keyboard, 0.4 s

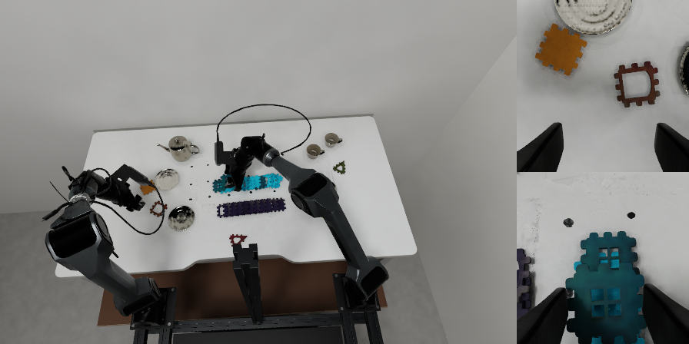R -131 967 557, -48 87 -4, -9 0 100, 52. L -436 920 458, 16 95 25, 83 1 -56, 67. Camera 1024, -2 86 52, 100 2 0

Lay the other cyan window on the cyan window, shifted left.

R> a30 f3 s1 i1 x11
